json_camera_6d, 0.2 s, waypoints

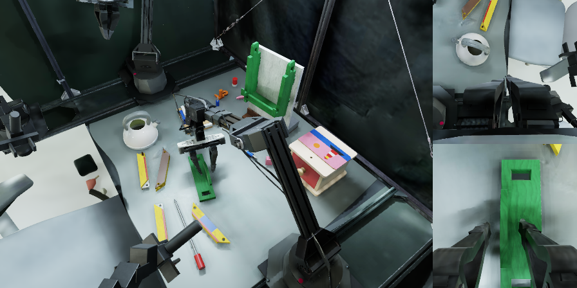R -32 88 936, 16 93 32, -96 22 -16, 32. L -320 -320 841, -9 94 34, -75 17 -64, 0. Camera 794, -1 -65 -76
{"right": {"position": [-0.032, 0.088, 0.936], "rotation": [0.224, 0.286, -0.932, -0.962, 0.218, -0.164], "gripper": 0.032}, "left": {"position": [-0.320, -0.320, 0.841], "rotation": [0.655, 0.313, -0.688, -0.751, 0.166, -0.639], "gripper": 0.000}}

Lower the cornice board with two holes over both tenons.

{"right": {"position": [-0.034, 0.082, 0.931], "rotation": [0.233, 0.303, -0.924, -0.962, 0.212, -0.173], "gripper": 0.032}, "left": {"position": [-0.324, -0.312, 0.838], "rotation": [0.636, 0.339, -0.693, -0.765, 0.161, -0.624], "gripper": 0.000}}
